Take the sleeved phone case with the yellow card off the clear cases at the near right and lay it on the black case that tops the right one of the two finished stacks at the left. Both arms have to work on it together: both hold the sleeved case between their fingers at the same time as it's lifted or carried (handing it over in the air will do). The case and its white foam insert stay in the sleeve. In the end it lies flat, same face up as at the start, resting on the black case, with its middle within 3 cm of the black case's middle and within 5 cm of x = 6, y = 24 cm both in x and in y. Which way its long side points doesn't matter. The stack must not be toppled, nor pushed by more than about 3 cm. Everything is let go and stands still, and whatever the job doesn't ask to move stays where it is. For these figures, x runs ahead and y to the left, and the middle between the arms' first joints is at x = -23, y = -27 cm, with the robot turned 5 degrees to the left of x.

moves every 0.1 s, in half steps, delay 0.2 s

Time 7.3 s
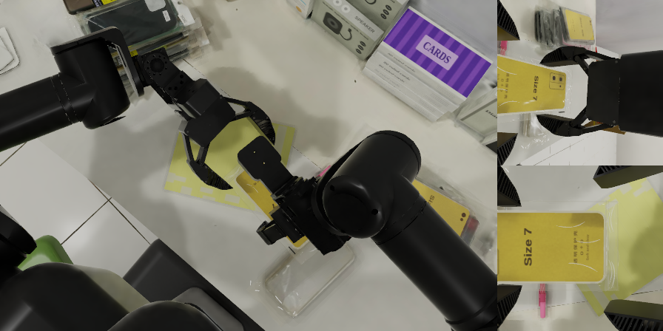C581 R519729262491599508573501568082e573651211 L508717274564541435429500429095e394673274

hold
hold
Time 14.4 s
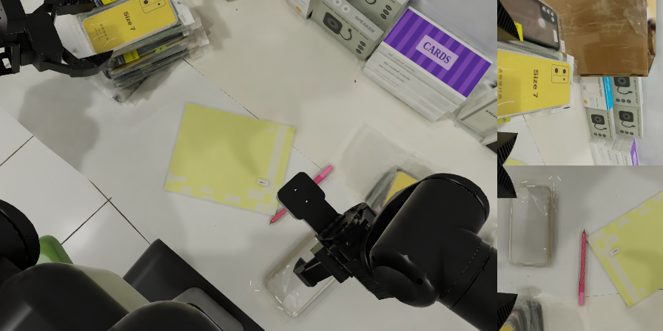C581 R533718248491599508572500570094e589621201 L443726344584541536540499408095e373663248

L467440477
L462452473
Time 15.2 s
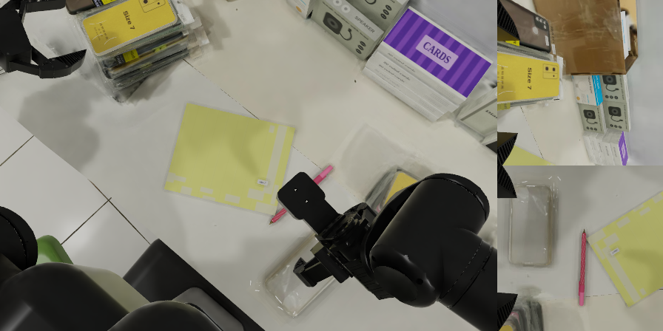C581 R533718248491599508572500570094e589621201 L436714339583542536540499408095e367654240

hold
hold
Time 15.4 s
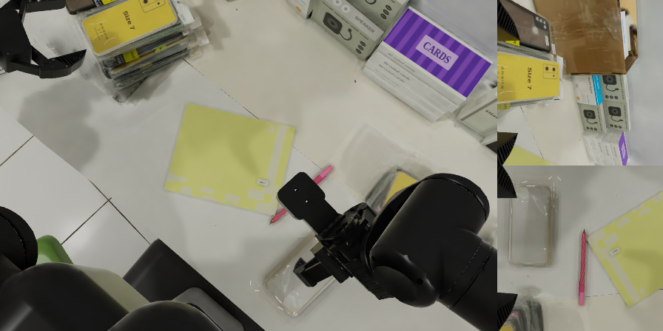C581 R533718248491599508572500570094e589621201 L436714339583541536540499408095e367654240

hold
hold
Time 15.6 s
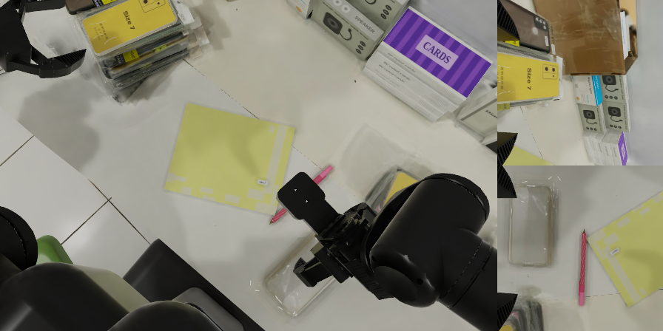C581 R533718248491599508572500570094e589621201 L436714339583541536540499408095e367654240

hold
hold
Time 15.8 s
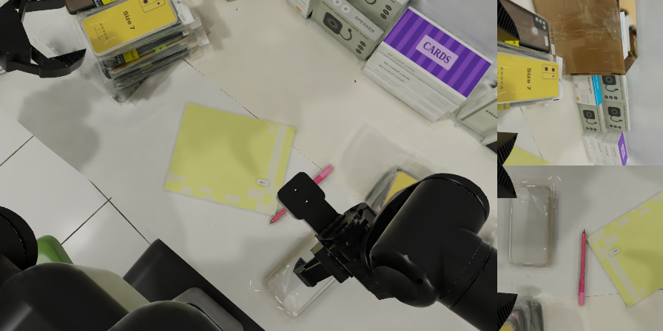C581 R533718248491599508572500570094e589621201 L436714339583541536540499408095e367654240

hold
hold
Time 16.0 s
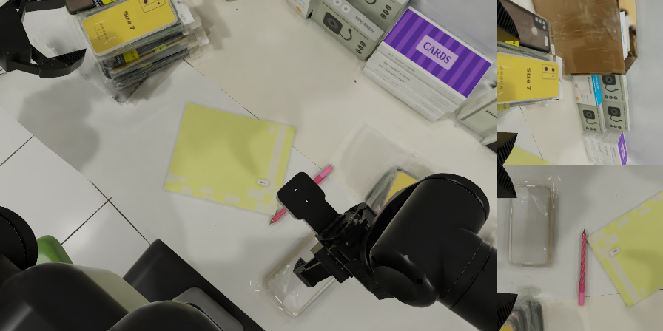C581 R533718248491599508572500570094e589621201 L436714339583541536540499408095e367654240

hold
hold
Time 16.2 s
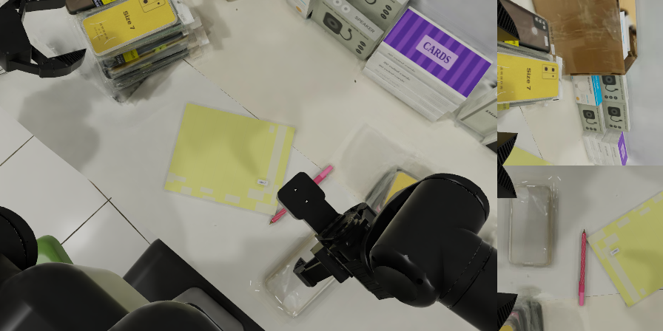C581 R533718248491599508572500570094e589621201 L436714339583541536540499408095e367654240

done
